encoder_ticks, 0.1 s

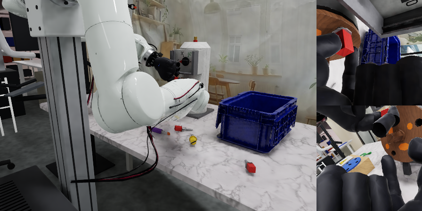R joints -101 -64 79 -99 144 37 -41, 424 -100 151, 97 21 10, 17 -93 32, 28, tips -17 -138 197, -5 -168 191, -30 -138 94, -13 -136 83, 2 -128 80. L joints 19 -55 6 -95 117 -16 10, 503 -37 195, 80 8 -60, 2 -99 -11, 16, tips -28 155 182, -18 166 177, -29 139 86, -18 136 76, 1 130 70. Camera -291 -662 371, 70 65 -29, 68 -73 0
904,1314,2949,916,3687,2474,1579,28,-17,-138,197,-5,-168,191,-30,-138,94,-13,-136,83,2,-128,80,2268,1417,2113,964,3379,1870,2166,16,-28,155,182,-18,166,177,-29,139,86,-18,136,76,1,130,70

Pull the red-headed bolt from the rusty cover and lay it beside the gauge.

904,1314,2949,916,3687,2474,1579,31,-17,-138,197,-5,-168,191,-30,-138,94,-13,-136,83,2,-128,80,2371,1457,2078,959,3367,2060,2125,0,-28,154,183,-18,166,177,-29,139,86,-18,136,76,1,130,70
